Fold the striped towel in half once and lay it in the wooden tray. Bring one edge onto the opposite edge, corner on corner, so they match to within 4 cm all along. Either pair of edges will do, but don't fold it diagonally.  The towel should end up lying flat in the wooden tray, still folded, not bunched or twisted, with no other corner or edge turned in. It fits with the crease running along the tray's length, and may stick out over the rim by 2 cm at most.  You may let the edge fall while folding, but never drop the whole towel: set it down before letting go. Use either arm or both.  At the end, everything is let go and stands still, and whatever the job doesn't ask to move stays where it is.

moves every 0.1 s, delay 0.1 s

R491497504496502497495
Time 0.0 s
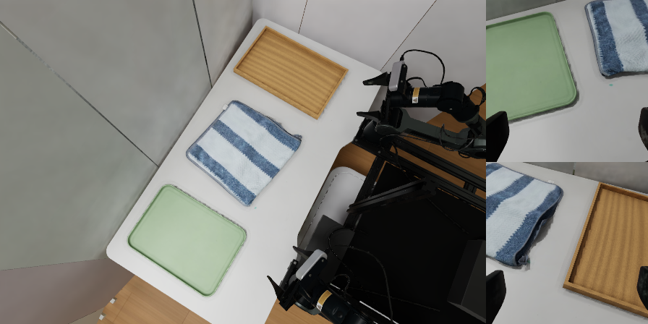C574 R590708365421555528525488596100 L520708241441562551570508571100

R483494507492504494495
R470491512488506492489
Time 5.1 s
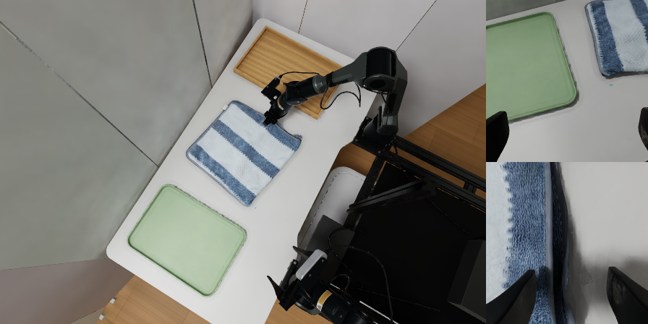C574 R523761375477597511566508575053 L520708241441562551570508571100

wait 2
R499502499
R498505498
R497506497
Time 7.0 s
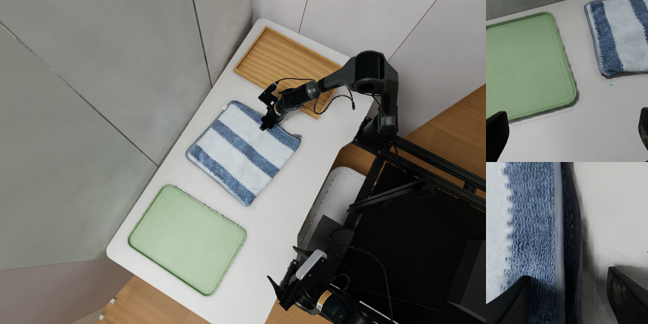C574 R520769374475596511566509575053 L520708241441562551570508571100

R500500500500500500500
R500500500
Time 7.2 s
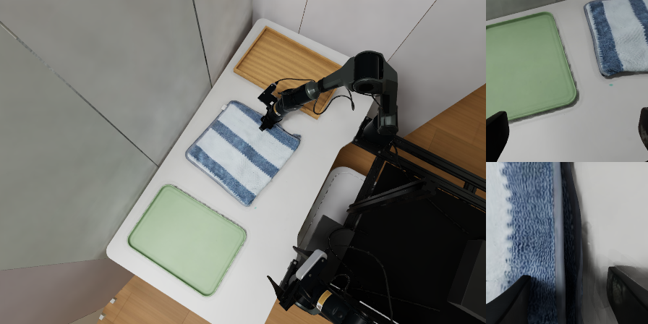C574 R520769374474596511566509575053 L520708241441562551570508571100

hold
hold
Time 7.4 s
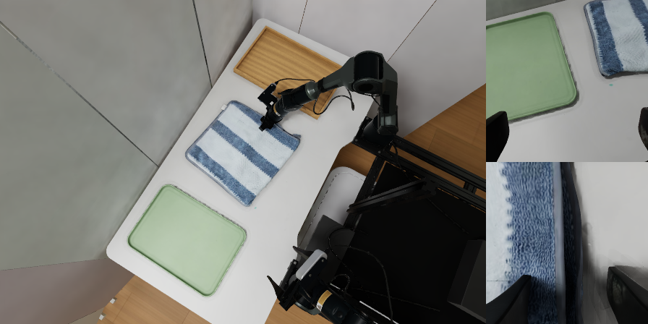C574 R520769374474596511566509575053 L520708241441562551570508571100

R502501500
R502501500
R502501500500500499460
R502501500500500499460
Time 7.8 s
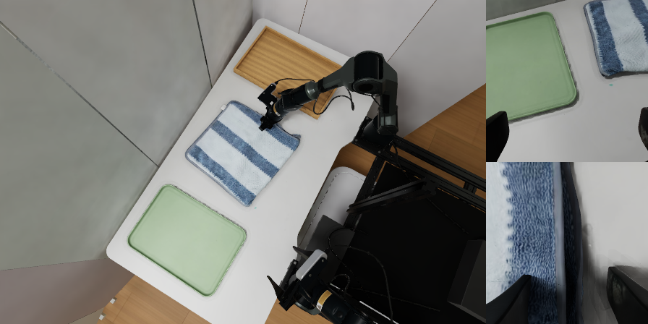C574 R519769374474596511566509575046 L520708241441562551570508571100

R503502500500500499461
R504502500500500499479
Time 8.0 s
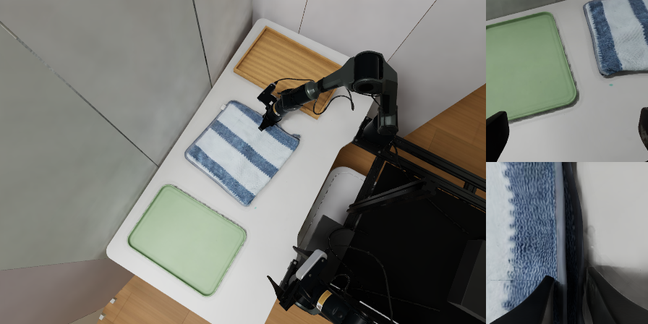C574 R519769373473596511566509575015 L520708241441562551570508571100

R504502500500501499491
R504503500500501499491
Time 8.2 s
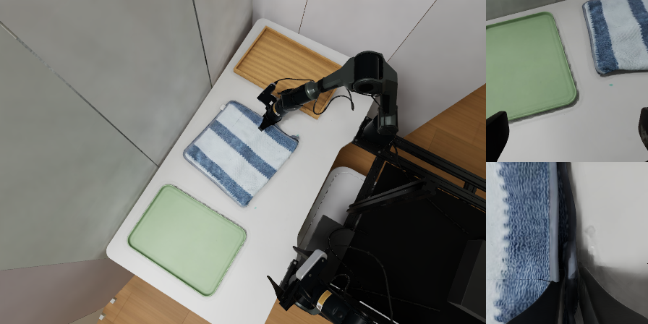C574 R519769373473596511565509575009 L520708241441562551570508571100

R504503500500500499491
R504503500
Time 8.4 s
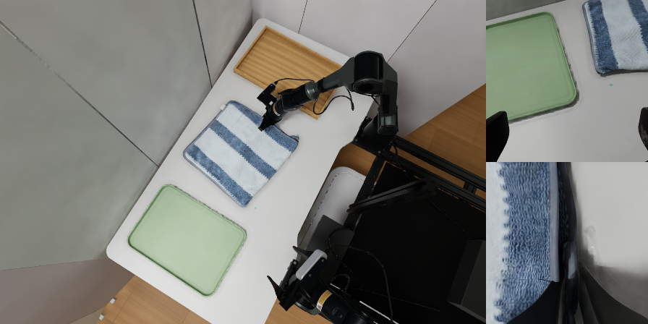C574 R519769373473596512566509575009 L520708241441562551570508571100

R504502500
R504502500
R504503500
R504503500
R504502500
R505492502
R507482505501500498491
R509466510502499497491
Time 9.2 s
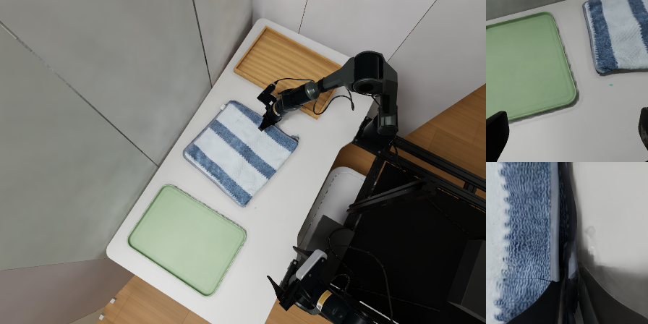C574 R519768374473596512565509575009 L520708241441562551570508571100

R510454515503499496491
R513445524505498496491
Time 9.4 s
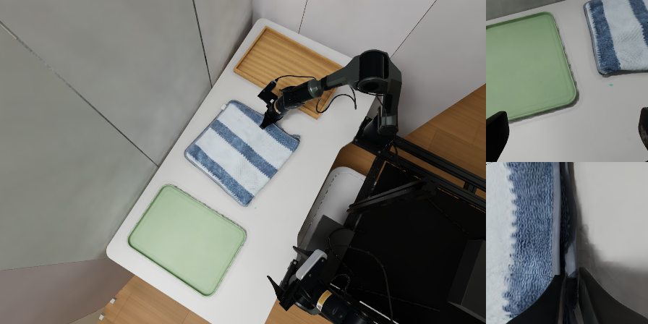C574 R520763375475596513565507576009 L520708241441562551570508571100

R517441532506498496491
R521440537506498495491
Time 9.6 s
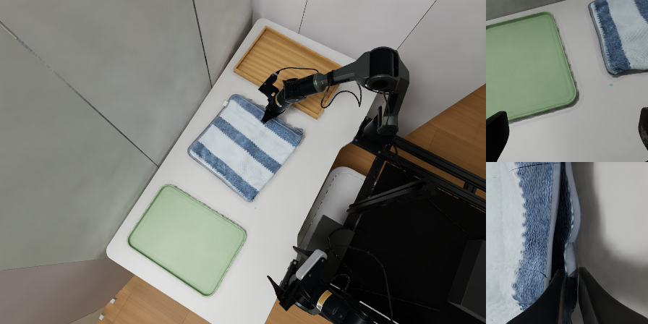C574 R521754378476596515564504577009 L520708241441562551570508571100

R522440539506498495492
R524443541507498495492
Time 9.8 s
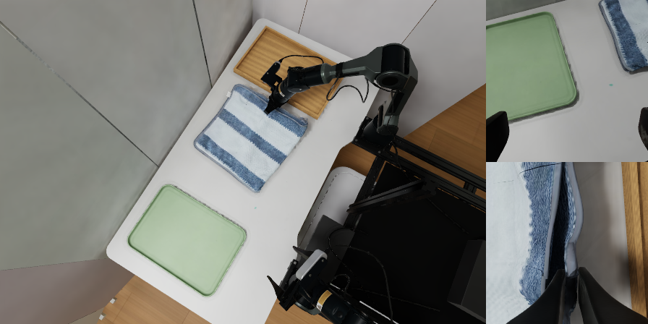C574 R525743386480596519563498578009 L520708241441562551570508571100

R526445543507497494492
R528451548507497494492
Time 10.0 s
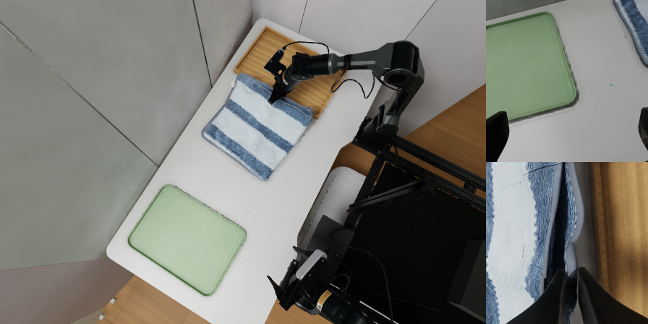C574 R528736390482596521562495578009 L520708241441562551570508571100

R530455552507497494492
R529466550507498495492
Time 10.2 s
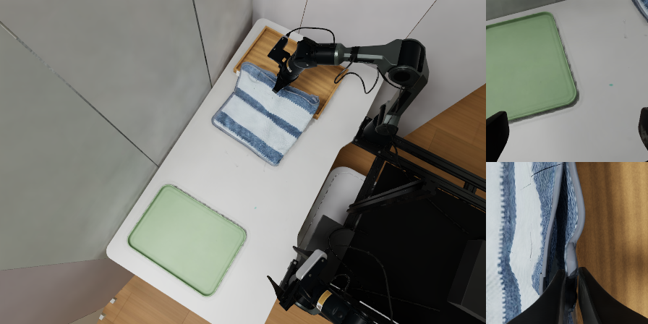C574 R533727400485596524560489579009 L520708241441562551570508571100

R527473545507498496492
R525478542506498497492
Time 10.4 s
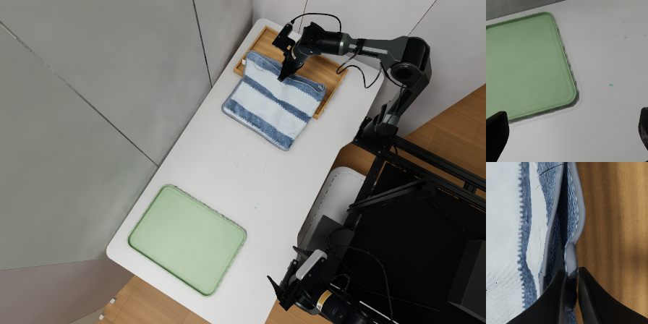C574 R537723407488596527559486579009 L520708241441562551570508571100

R518484529504499498492
R517485530505499498492
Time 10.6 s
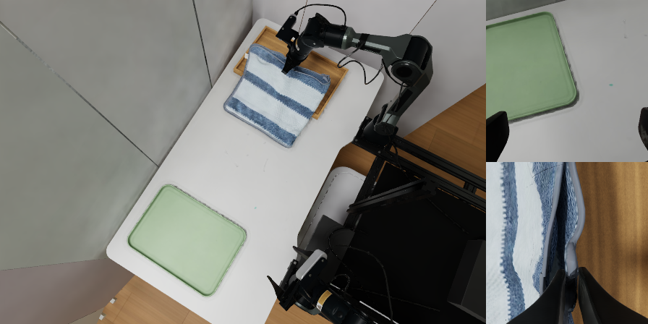C574 R539722412489595528559484579009 L520708241441562551570508571100

R519485534505499498492
R522485540506499498492
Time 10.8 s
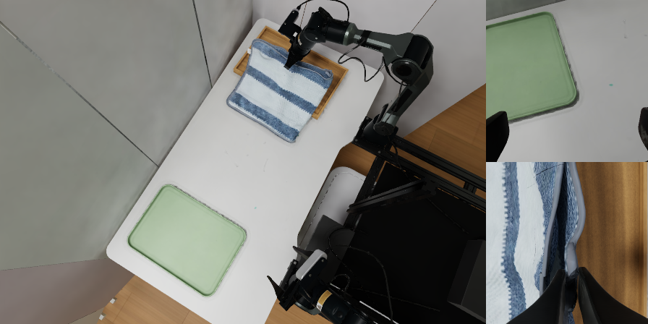C574 R542720417489595530558481579009 L520708241441562551570508571100

R518488531505499498492
R518489531504499498492
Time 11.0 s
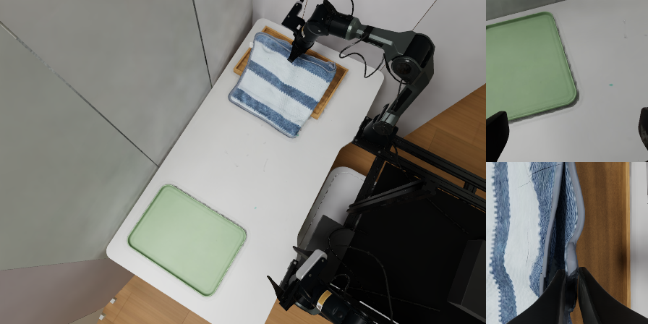C574 R544718422490594532558480579009 L520708241441562551570508571100

R519489534505499497492
R522488539505499497492
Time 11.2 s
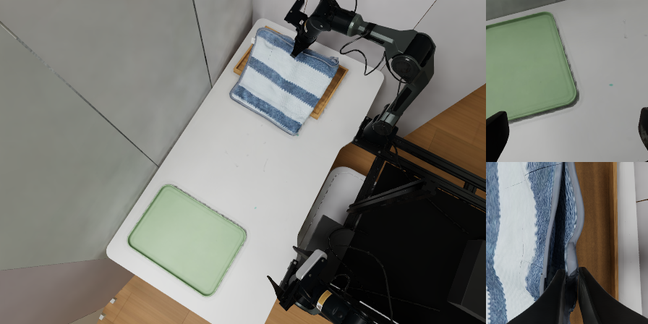C574 R547717426491594533557478579009 L520708241441562551570508571100

R518491530504499498492
R516491527504499498492
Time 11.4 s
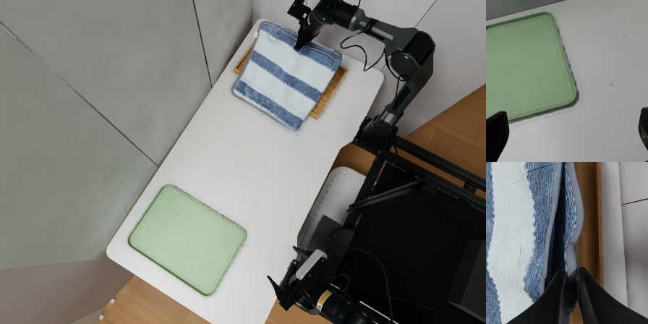C574 R550716432492593535556476579009 L520708241441562551570508571100

R514492525503499498492
R514491525503500498492
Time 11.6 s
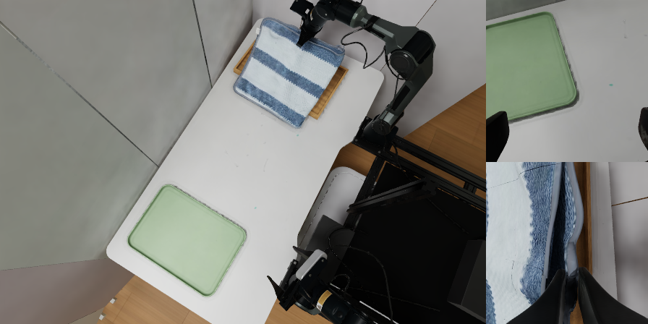C574 R552715435492593536555474579009 L520708241441562551570508571100

R513492522503500498492
R509494514
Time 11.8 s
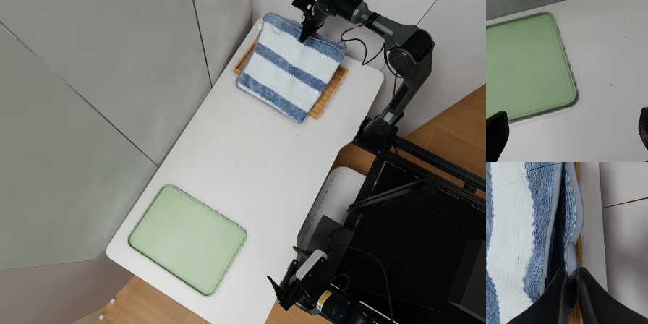C574 R553714439493593537555473579009 L520708241441562551570508571100

R508495512
R508495511
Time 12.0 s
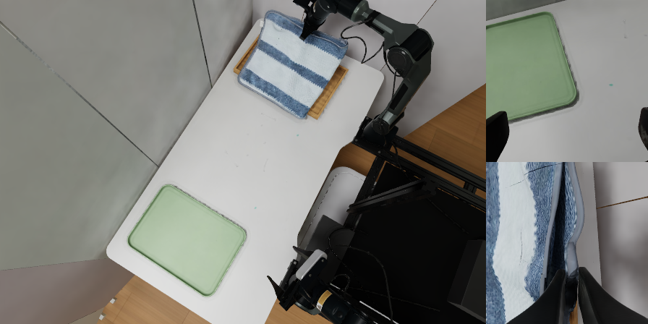C574 R554714441494592538555472579009 L520708241441562551570508571100

R509494512502500499492
R508495511
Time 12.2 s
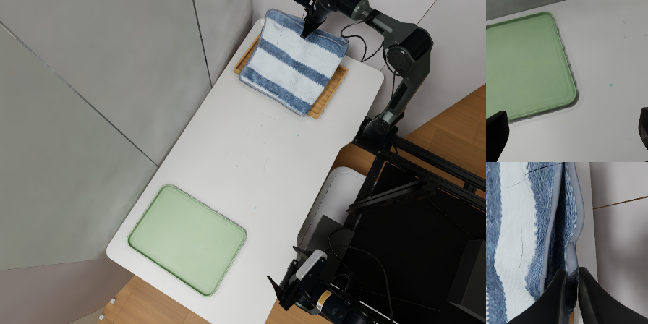C574 R555714442494592538555471579009 L520708241441562551570508571100

R507495510
R507495510502500499492
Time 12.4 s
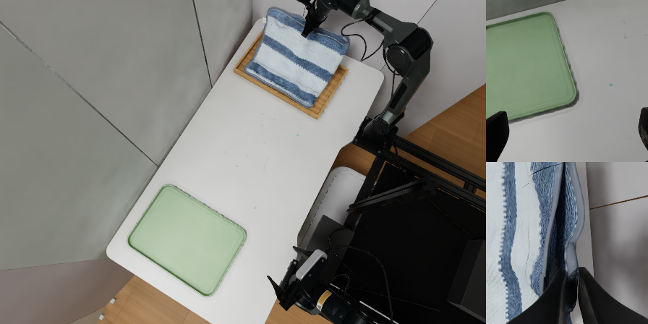C574 R556713444494592539554471579009 L520708241441562551570508571100

R507495509
R505496507
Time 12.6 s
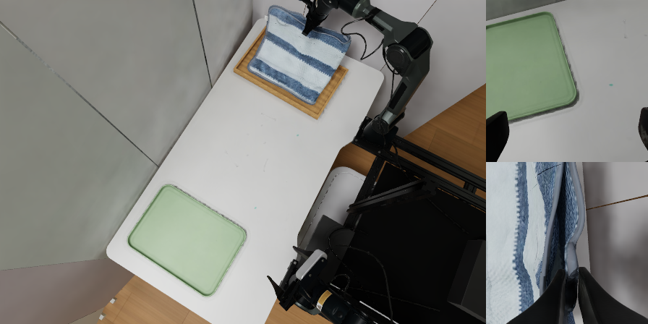C574 R557713445494592539554470578009 L520708241441562551570508571100

R505496505
R504496503
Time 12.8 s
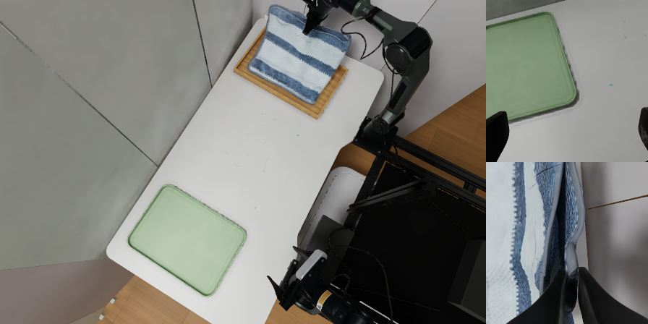C574 R557713446495592539554470578009 L520708241441562551570508571100

R504496503
R504496503
R504496503
R503496503
R503497502
R503497502
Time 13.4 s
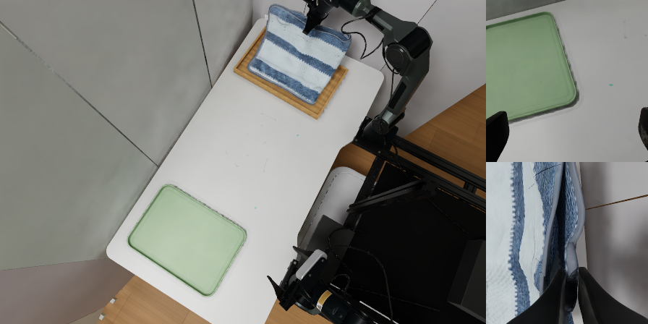C574 R557713446495592539554470578009 L520708241441562551570508571100

R503497502
R503497502
R503497502
R503498502
R502498502
R502497501
R502497501
R502498501
R502498501
R502497501
R502498501
R502498501
R501498501
R501497501
R502497501
R502497501
R502509502502500499492
R504521504
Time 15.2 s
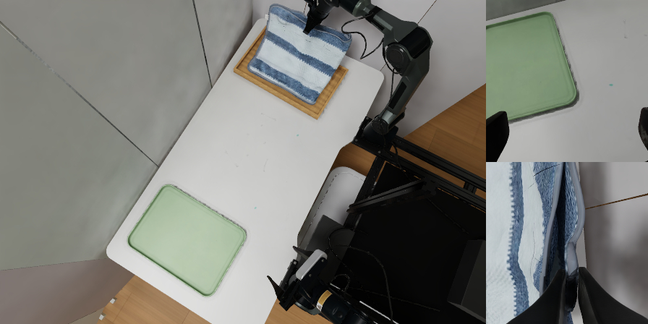C574 R558713446495592539554469578009 L520708241441562551570508571100

R501533500503499498492
R497539496504499499492
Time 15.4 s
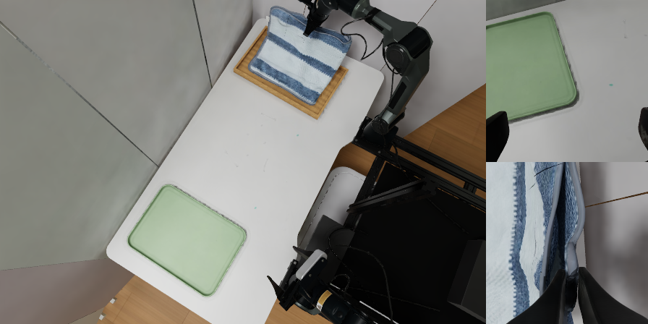C574 R558717446496592540553468579009 L520708241441562551570508571100

R495533495504499499492
R486524485
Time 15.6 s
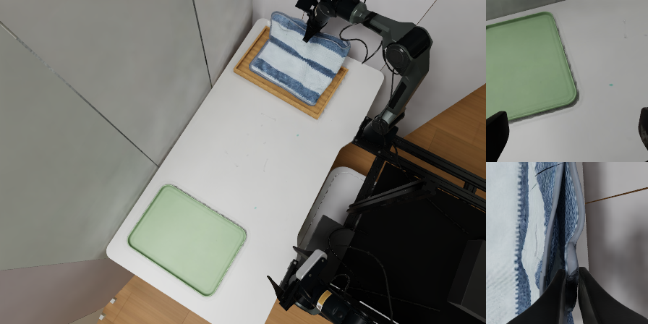C574 R559723446498591541553466578009 L520708241441562551570508571100

R480517476
R478514471
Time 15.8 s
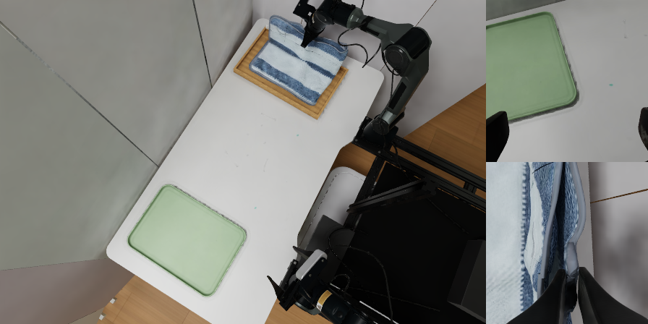C574 R557727442499591542552464578009 L520708241441562551570508571100

R477515468
R478515468
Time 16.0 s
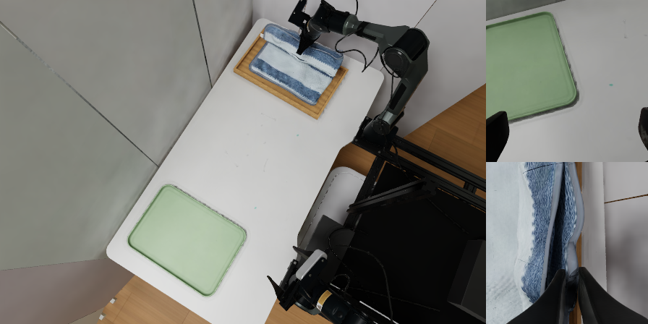C574 R554730438499591542551464578009 L520708241441562551570508571100

R479514470
R480518471
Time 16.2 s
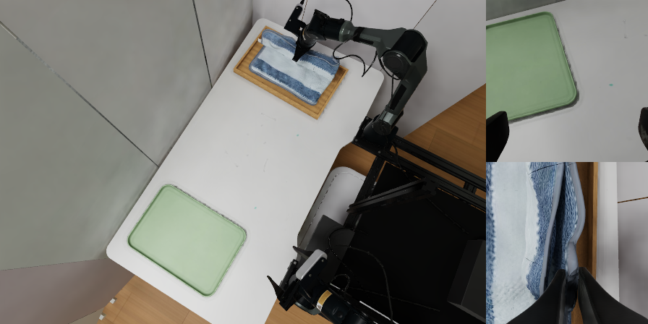C574 R550732433499590543551464578009 L520708241441562551570508571100

R480522471
R481524472
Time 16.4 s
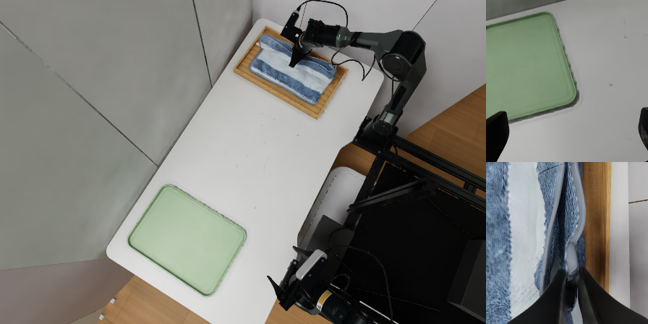C574 R547734429498590543552464578009 L520708241441562551570508571100

R482528473
R483531474
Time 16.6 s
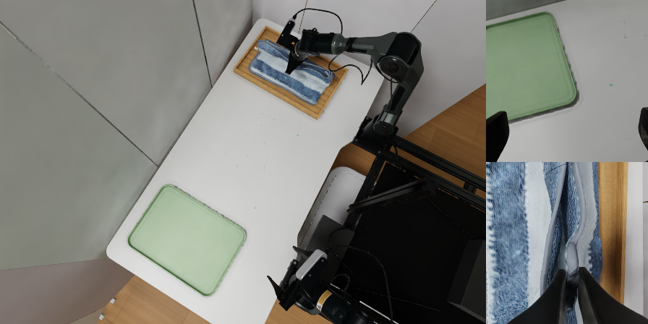C574 R545738424498590544552463577009 L520708241441562551570508571100

R484531477
R486533479
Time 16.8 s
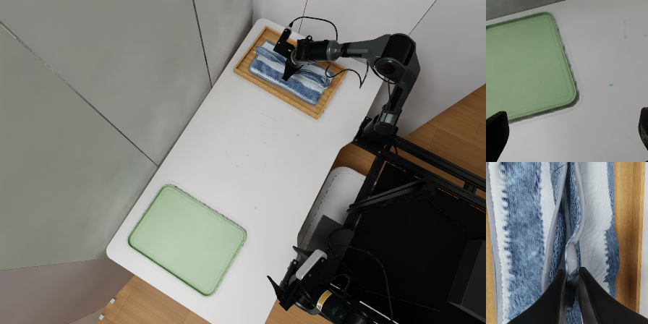C574 R541744419499590544552463577009 L520708241441562551570508571100

R487534480
R490532483
